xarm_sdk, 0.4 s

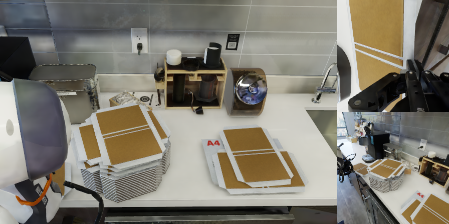R 363 223 23, 64 19 -74, -71 -22 -67, 6. Camera -106 -212 777, 79 1 -62, 3 -100 2
arm.set_servo_cartesian([363.3, 222.5, 22.6, -138.1, -0.5, -73.2])
arm.set_gripper_position(54)

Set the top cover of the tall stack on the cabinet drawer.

arm.set_servo_cartesian([362.4, 224.5, 24.4, -137.9, 0.3, -73.0])
arm.set_gripper_position(0)
